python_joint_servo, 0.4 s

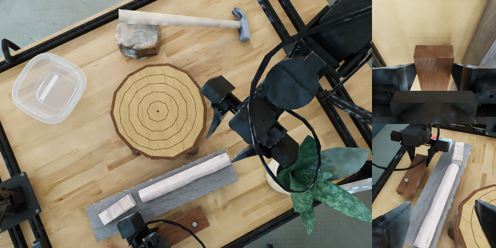R joints 17 77 66 -27 -2 -1, -122 -72 253, -26 74 -62, 94 33 -1, 58. L joints -42 108 67 -30 -19 -45, -261 152 44, -1 -44 -90, 100 -1 0, 50. Camera -116 4 712, 13 -7 -99, -46 -89 0
right.servo_j([0.295, 1.351, 1.153, -0.465, -0.040, -0.020])
right.gripper.move(0.058)
left.servo_j([-0.730, 1.889, 1.166, -0.525, -0.329, -0.782])
left.gripper.move(0.050)

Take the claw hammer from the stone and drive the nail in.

right.servo_j([0.064, 1.288, 1.085, -0.631, -0.112, -0.042])
left.servo_j([-0.630, 1.709, 1.263, -0.763, -0.291, -0.671])
left.gripper.move(0.007)
